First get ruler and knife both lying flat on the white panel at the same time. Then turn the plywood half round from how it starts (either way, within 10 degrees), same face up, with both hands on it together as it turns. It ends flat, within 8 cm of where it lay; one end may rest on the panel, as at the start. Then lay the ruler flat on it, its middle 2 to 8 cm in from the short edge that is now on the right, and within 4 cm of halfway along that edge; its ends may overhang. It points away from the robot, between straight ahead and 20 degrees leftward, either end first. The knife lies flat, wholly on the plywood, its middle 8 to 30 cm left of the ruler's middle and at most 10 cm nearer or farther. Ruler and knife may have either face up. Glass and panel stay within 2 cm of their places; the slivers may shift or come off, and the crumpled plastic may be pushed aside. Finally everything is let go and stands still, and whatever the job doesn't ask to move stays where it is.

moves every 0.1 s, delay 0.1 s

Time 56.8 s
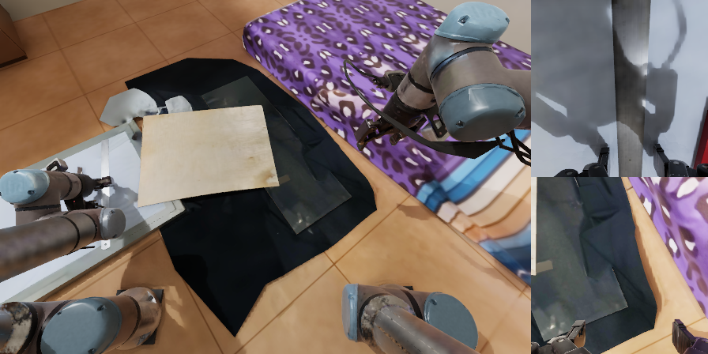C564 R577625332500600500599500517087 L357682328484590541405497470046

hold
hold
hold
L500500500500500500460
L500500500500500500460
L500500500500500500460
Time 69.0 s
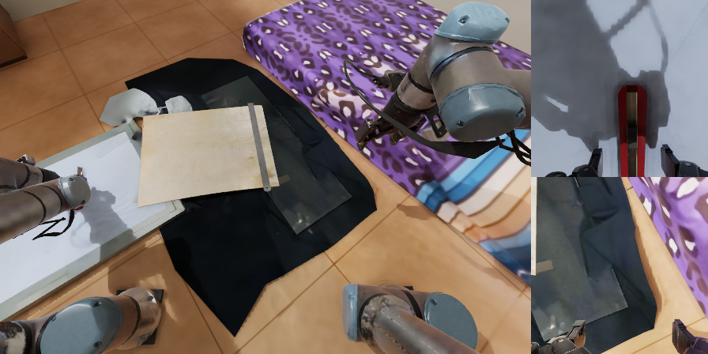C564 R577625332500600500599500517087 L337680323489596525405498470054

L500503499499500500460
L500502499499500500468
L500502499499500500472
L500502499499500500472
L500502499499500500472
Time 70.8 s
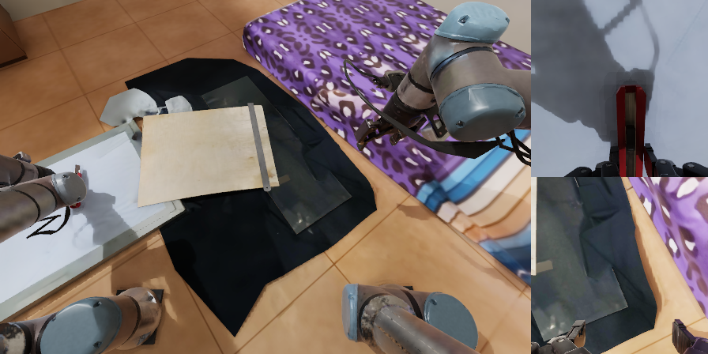C564 R577625332500600500599500517087 L338674323490596524405498469028

L542469521501501500490
L555478527500502501490
L566484532
L580490539500503501490
L591494544500503501490
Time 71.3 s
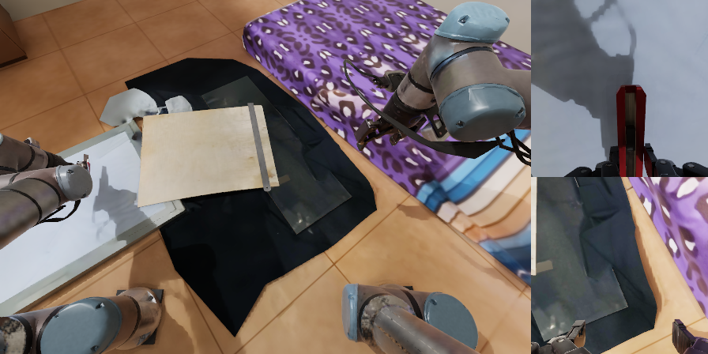C564 R577625332500600500599500517087 L351666330490596524405497470028

L599496547500504501490
L604497549500504500490
L607498550500504500490
L609499551500504500490
L610499551500505501490
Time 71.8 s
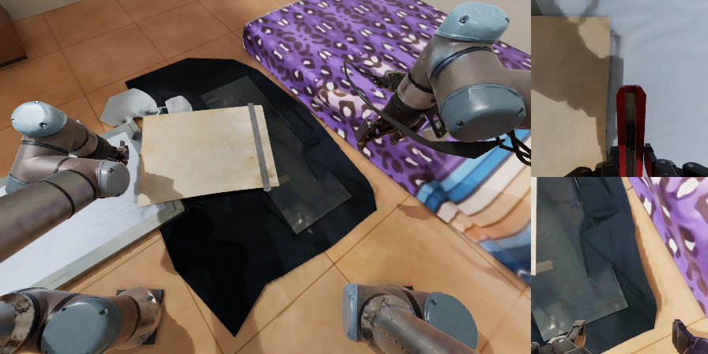C564 R577625332500600500599500517087 L380665344490597524404497474028

L610499551500505501490
L611499551500505501490
L611499551500504501490
L607499550500504501490
L603499548500503501490
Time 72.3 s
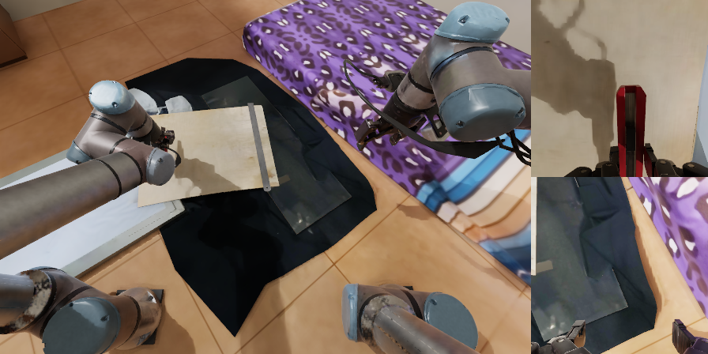C564 R577625332500600500599500517087 L413665360491596525402496478028

L593502543500503501490
L583504538
L571511532
L561516528500502500490
L548524522
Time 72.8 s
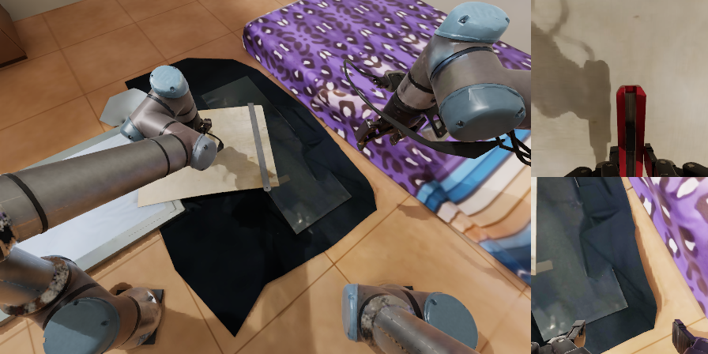C564 R577625332500600500599500517087 L440666373491596525402496481028

L539531518
L527536513
L518540508
L511535505
L506529503
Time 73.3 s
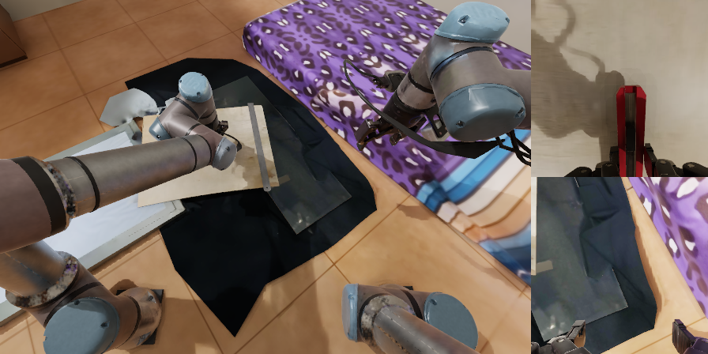C564 R577625332500600500599500517087 L451676378491597525402496482028

L503520500500500500534
L502512500500500500534
L502506499500500500534
L501503499500500500534
L501501499500500500525
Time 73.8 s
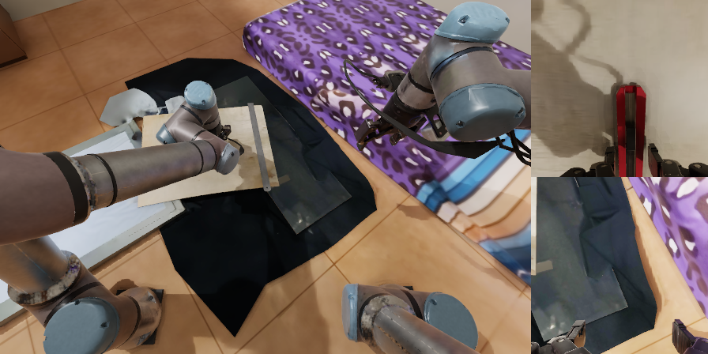C564 R577625332500600500599500517087 L452682378491597525402496482043

L501501499500500500511
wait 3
L500495500
L500490501
L499477500
L499464500
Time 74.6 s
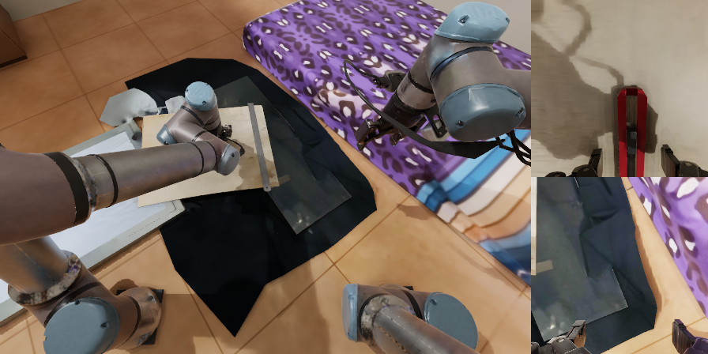C564 R577625332500600500599500517087 L452682378491597524402496482061

L496452496
L492444491
L486439483500500500509
L481436477500500500509
L475435468500500500514
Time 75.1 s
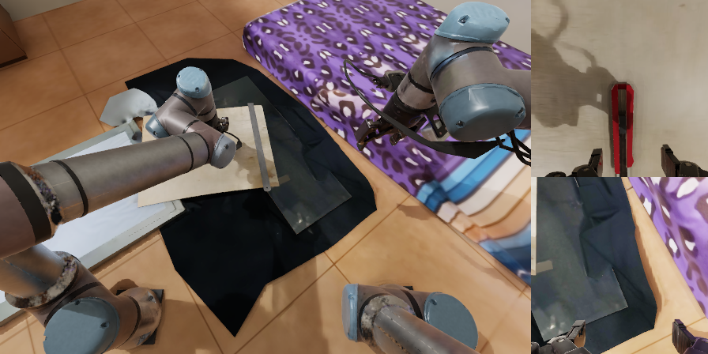C564 R577625332500600500599500517087 L450668376491597524402496482061

L469436461500500500514
L465439456500500500511
L464443454500500500511
L467451458500500500511
L471458463500500500511
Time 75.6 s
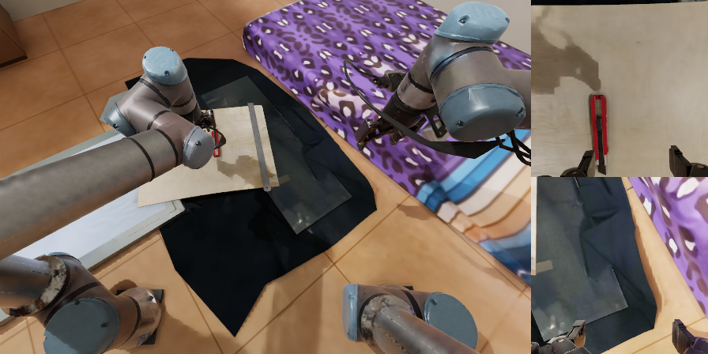C564 R577625332500600500599500517087 L442650364491597524402496482078

L477468472500500500507
L482476479500500500506
L488484486
L492490492
L495494496
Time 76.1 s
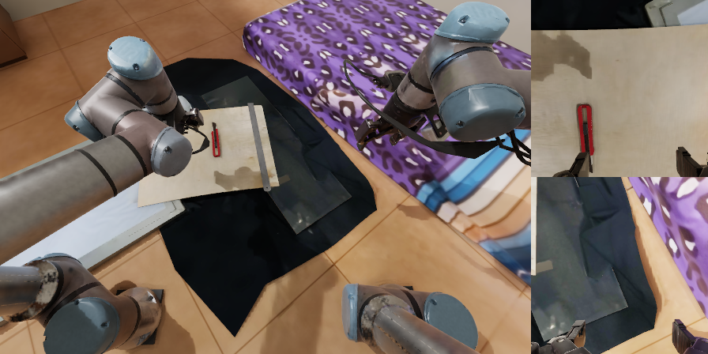C564 R577625332500600500599500517087 L436641356491597524402496482086

L497497498
L498498499
L498499499
hold
hold
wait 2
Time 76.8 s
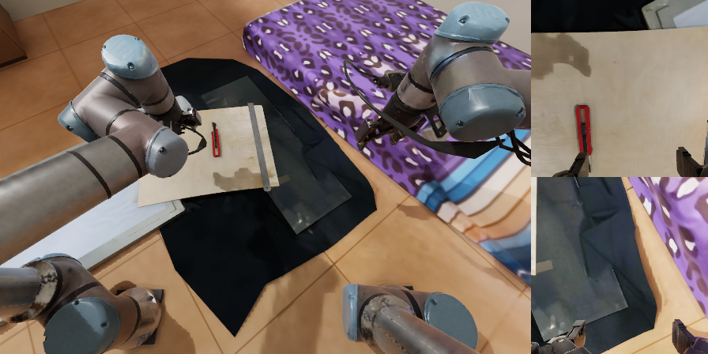C564 R577625332500600500599500517087 L435640355491597524402496482087

hold
hold
hold
hold
hold
